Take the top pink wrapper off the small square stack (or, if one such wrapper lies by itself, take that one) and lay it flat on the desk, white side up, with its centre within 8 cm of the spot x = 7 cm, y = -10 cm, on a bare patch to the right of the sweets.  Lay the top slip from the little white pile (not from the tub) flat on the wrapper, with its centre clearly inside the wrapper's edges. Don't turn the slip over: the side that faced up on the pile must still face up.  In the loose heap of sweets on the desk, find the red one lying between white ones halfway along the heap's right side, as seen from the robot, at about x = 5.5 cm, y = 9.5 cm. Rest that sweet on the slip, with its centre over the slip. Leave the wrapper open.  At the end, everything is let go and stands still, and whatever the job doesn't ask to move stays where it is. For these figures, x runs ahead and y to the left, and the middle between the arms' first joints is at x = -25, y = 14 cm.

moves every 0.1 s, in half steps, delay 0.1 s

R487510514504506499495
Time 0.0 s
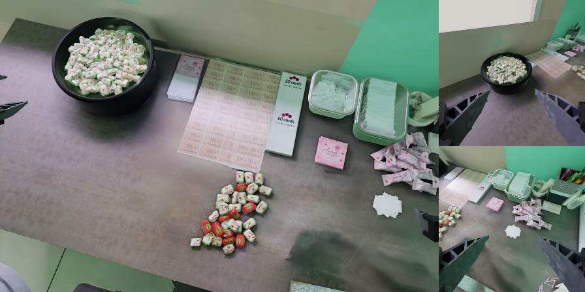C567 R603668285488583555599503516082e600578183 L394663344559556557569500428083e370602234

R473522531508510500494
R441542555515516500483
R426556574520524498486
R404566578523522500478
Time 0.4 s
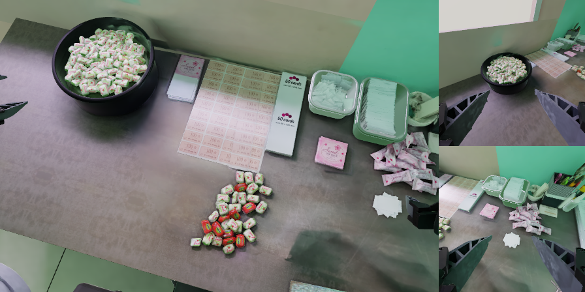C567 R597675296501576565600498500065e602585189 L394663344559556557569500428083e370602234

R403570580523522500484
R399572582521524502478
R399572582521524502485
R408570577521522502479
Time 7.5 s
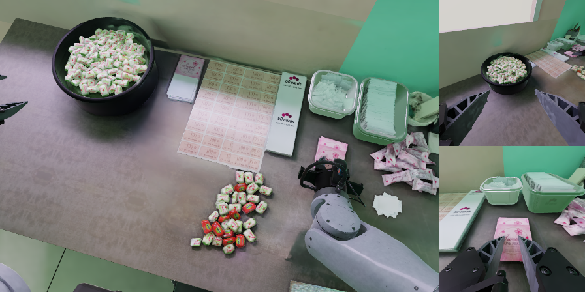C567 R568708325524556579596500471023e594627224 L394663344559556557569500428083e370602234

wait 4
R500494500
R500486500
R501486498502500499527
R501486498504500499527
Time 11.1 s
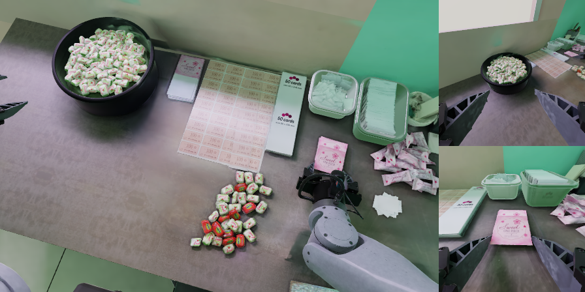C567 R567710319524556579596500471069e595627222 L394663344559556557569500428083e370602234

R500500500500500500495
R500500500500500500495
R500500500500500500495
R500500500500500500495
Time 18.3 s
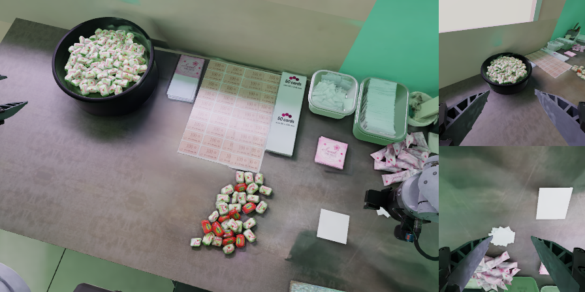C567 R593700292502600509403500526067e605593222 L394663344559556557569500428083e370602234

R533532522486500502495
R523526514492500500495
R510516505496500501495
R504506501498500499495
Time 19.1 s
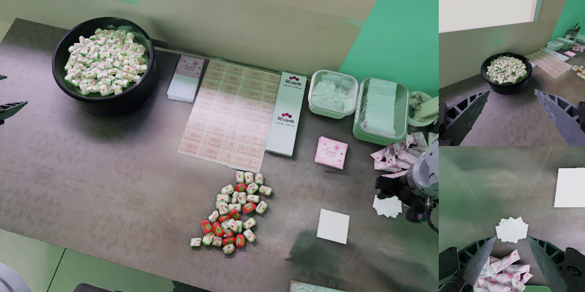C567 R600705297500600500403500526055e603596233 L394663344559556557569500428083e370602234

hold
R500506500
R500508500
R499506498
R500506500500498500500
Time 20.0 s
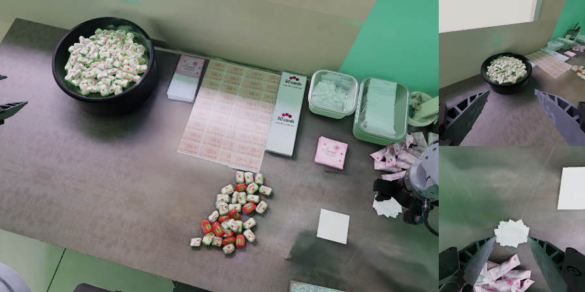C567 R600708296500600500403501525055e602595235 L394663344559556557569500428083e370602234

R501502504502498499500
R501506502
R500510500
R499508498
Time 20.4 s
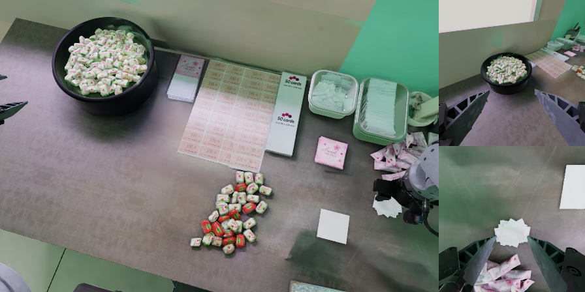C567 R600708296501600500403501524055e602595236 L394663344559556557569500428083e370602234

R499506498e496490514
R500506500e494488516
R504502505
R502502506
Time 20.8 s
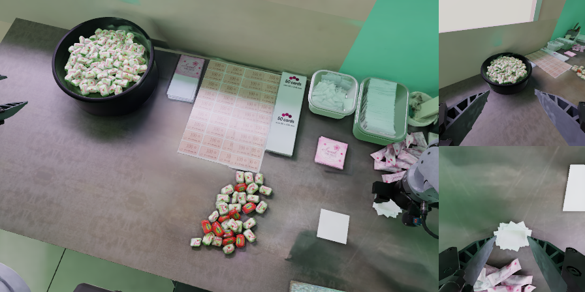C567 R600710296501600500403501524055e601594238 L394663344559556557569500428083e370602234

R501504502
R498506501
R500506500
R500506500
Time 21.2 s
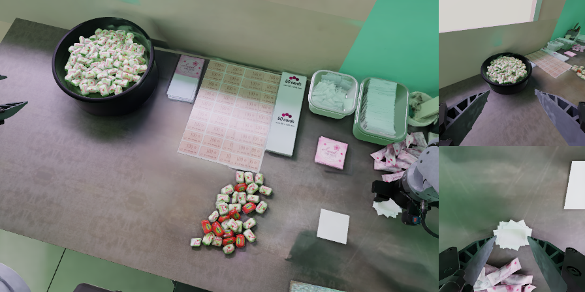C567 R600711296501600500403500524054e601594238 L394663344559556557569500428083e370602234

R500500500
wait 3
R500500500500500500495
R500500500500500500495
R500500500500500500494
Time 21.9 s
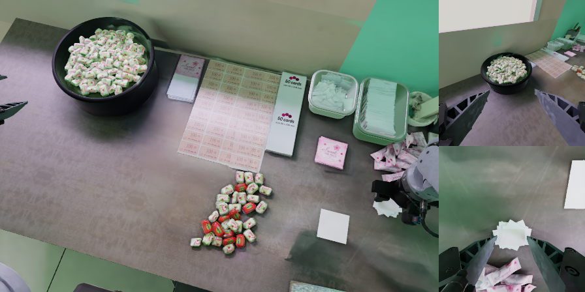C567 R600711297501600500403500524051e601594239 L394663344559556557569500428083e370602234

R500500500500500500494
R500500500500500500494
R500500500500500500494
R500500500500500500495
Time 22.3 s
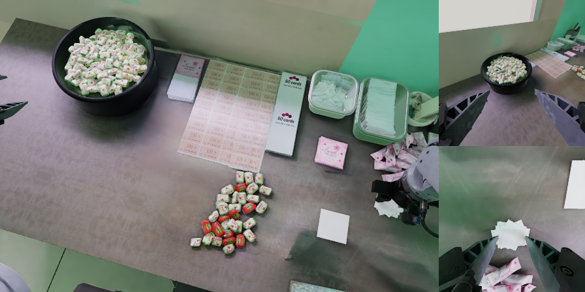C567 R600711297501600500403500524046e601594239 L394663344559556557569500428083e370602234

R500500500500500500495
R500500500500500500507
hold
hold
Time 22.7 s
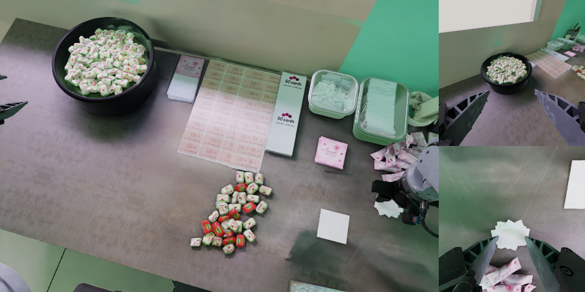C567 R600711297501600500403500524046e601594239 L394663344559556557569500428083e370602234

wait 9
R500492500
R498486499
R484464494
R470448490
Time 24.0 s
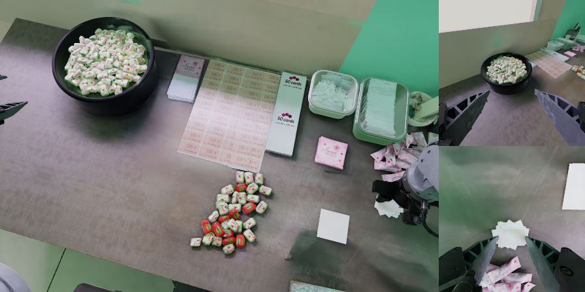C567 R599708295501600500403501524046e601592237 L394663344559556557569500428083e370602234

R446452485
R426462476502504501500
R408480469e503480489
R402492464501504502500e500488500
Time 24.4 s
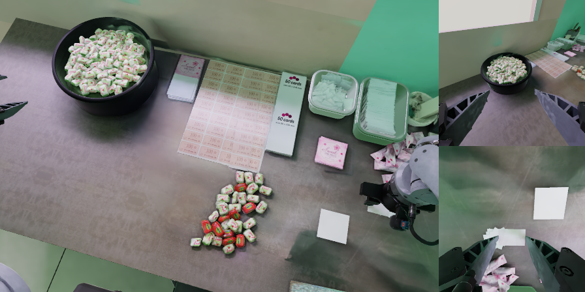C567 R588701291501600500404501526046e603589232 L394663344559556557569500428083e370602234

R409508466
R416518470499500502500
R438532474
R458538483
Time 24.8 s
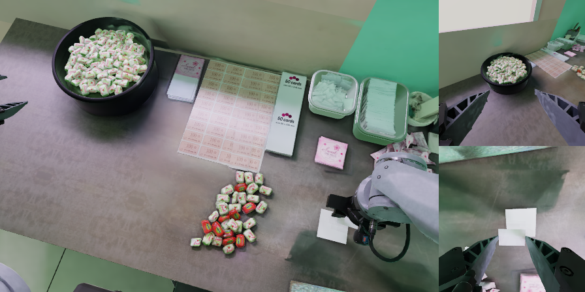C567 R571703285501600500404501529046e602589234 L394663344559556557569500428083e370602234

R476534490
R490526495
R498516499
R500510500
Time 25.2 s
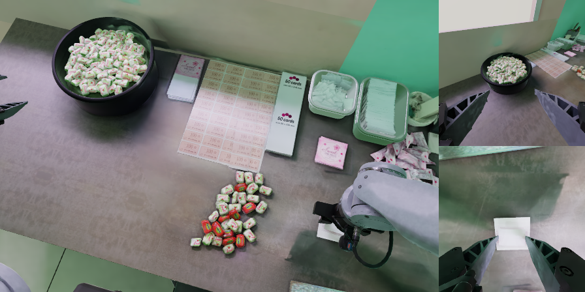C567 R567709283500600500404500528046e601592238 L394663344559556557569500428083e370602234

R501506502
hold
hold
hold
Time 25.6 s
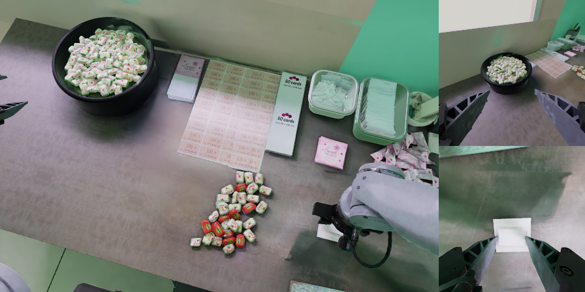C567 R567710283500600500404500528046e601592238 L394663344559556557569500428083e370602234

R500500500502500499514
R500500500500500500511
R498500499500500500505
hold
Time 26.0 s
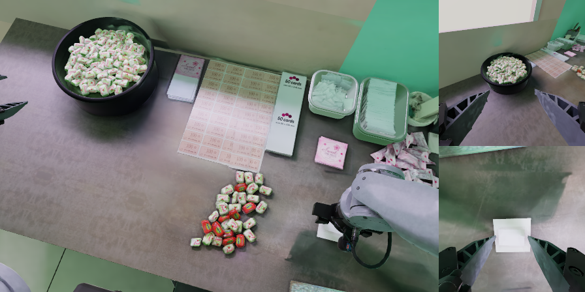C567 R567710283500600500404500528057e601592238 L394663344559556557569500428083e370602234

hold
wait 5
R498490501
R496482501
R476464505
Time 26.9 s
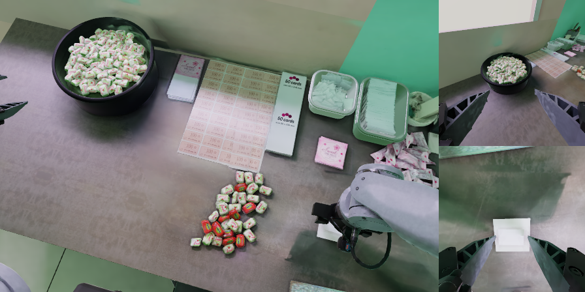C567 R566709283501600500404501528057e601592238 L394663344559556557569500428083e370602234

R457448508
R427452515501520502495
R409462516502538501495
R396478514502548501494
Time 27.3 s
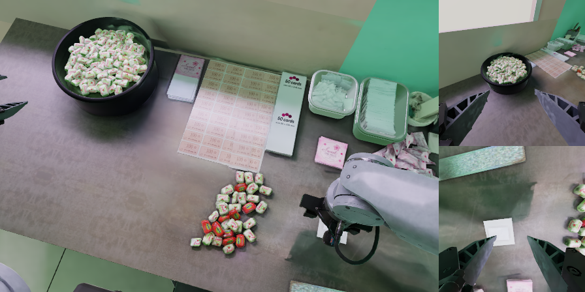C567 R556700284501600500408501540054e599590241 L394663344559556557569500428083e370602234

R390490507501556502494
R389496505498556501494
R387498506498556501494
R397508511501548502494
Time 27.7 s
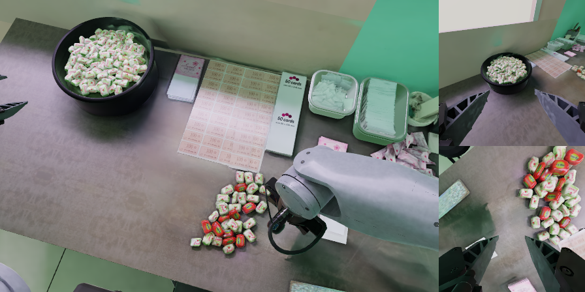C567 R532697287501600500439501579044e591596254 L394663344559556557569500428083e370602234

R408516512501540502494
R427526515499522502494
R440534517499502502494
R463530517500500500494
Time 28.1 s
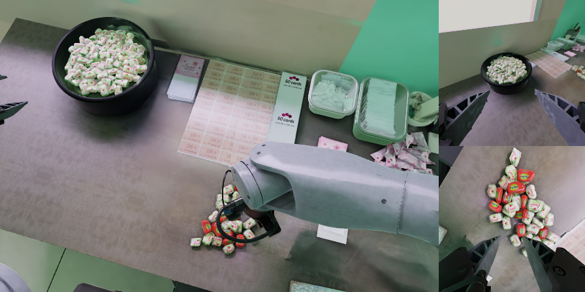C567 R519701289500600500454500589037e583602262 L394663344559556557569500428083e370602234

R474520512500500500494
R488510508
R495504504
hold
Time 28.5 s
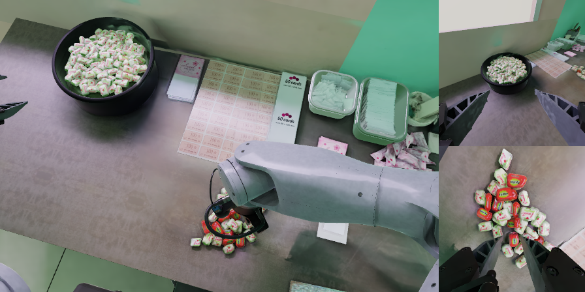C567 R515705291501600500454501589030e579606265 L394663344559556557569500428083e370602234

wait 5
R502500501
R505500503
R509500504
R512500505
R509500504
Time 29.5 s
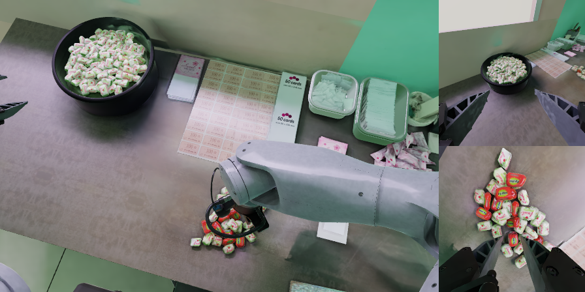C567 R515705292500600500454500589030e579606265 L394663344559556557569500428083e370602234

R509502504
R509502504
R512502505
R514500504
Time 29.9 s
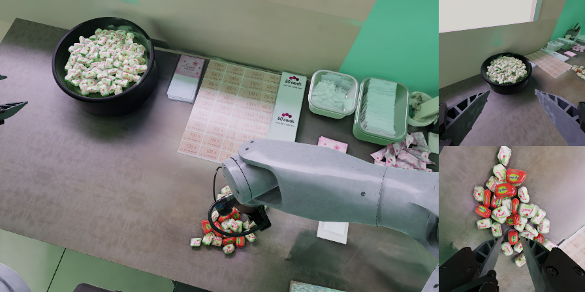C567 R516705292500600500454500589030e579606264 L394663344559556557569500428083e370602234

R511500503
R509504504
R509506502
R509506502
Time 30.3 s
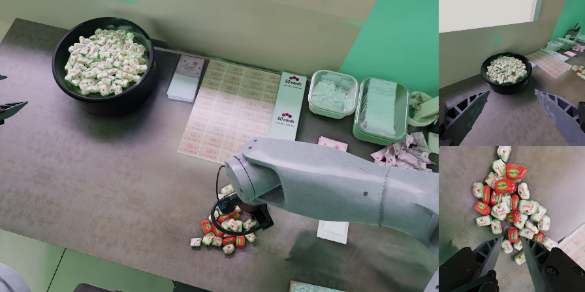C567 R517705293500600500454500589030e580605264 L394663344559556557569500428083e370602234

R506508500
R504510501
R503510497
R501510498
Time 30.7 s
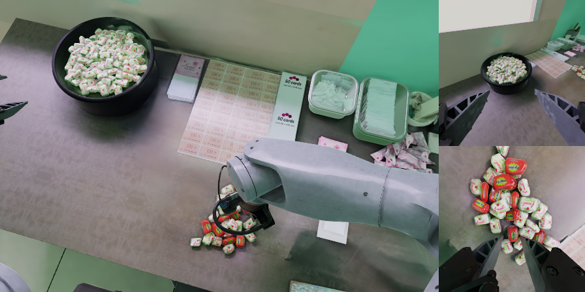C567 R518707293500600500454500589030e580606264 L394663344559556557569500428083e370602234

R501510498
R502510499
R502508499
R502508499
